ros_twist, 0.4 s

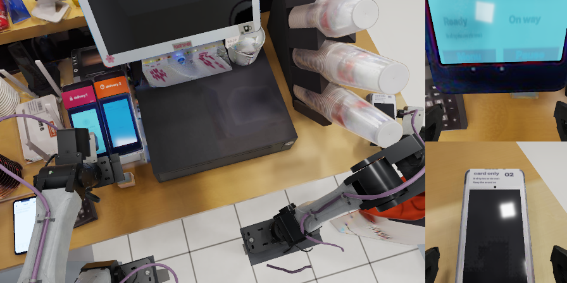R 190 -635 66, 76 -28 -59, -34 -94 2, 90. L 265 192 140, 32 0 -95, -1 -100 0, 90. Camera -26 -26 963, 33 -10 -94, -28 -96 0

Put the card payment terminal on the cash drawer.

right_twist: {linear: {x: 0.001, y: 0.001, z: -0.001}, angular: {x: -0.01, y: 0.00, z: 0.00}}
right_gripper: {position: 0.090}
left_twist: {linear: {x: 0.000, y: 0.000, z: 0.000}, angular: {x: 0.00, y: 0.00, z: 0.00}}
left_gripper: {position: 0.090}
